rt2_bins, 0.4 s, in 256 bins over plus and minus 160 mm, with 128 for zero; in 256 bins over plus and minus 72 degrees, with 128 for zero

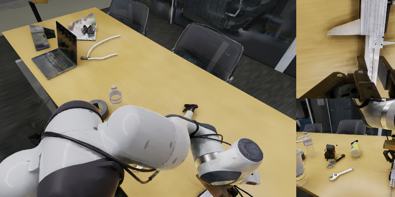R 536 -230 14, 0 0 -100, 12 99 0, 16. Camera 182 -212 805, 43 51 -75, 76 -65 0

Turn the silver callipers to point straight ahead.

0 128 128 129 128 128 128 125
